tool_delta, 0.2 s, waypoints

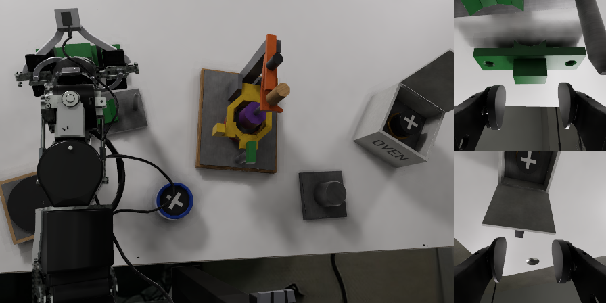R 536 459 250, 6 96 29, -96 -3 29, 56. L -83 637 269, -14 72 68, -98 -1 -18, 60. Camera 707, 24 95 18, 97 -25 0

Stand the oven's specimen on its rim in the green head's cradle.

R561504545493499476501 L500500500500500500501
